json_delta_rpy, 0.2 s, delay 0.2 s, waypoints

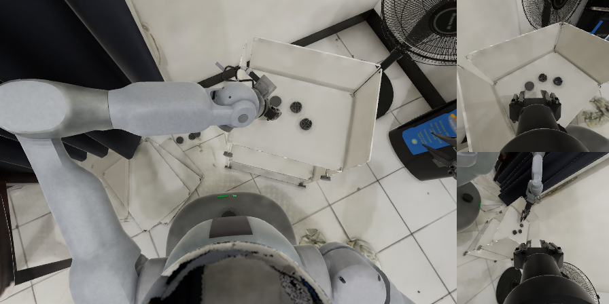R 257 -431 776, 74 51 -45, 56 -9 82, 30. L 464 -155 537, 37 -45 -82, -78 -63 0, 53. Camera 136 5 1243, 24 -1 -97, -4 -100 0

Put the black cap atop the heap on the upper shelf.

{"right": {"position": {"x": 0.1, "y": 0.1, "z": -0.4}, "rotation": {"roll": 0.0, "pitch": 0.0, "yaw": 0.1}, "grip": 0.32}, "left": {"position": {"x": -114.2, "y": 57.1, "z": 0.6}, "rotation": {"roll": 4.1, "pitch": 3.6, "yaw": 1.2}}}
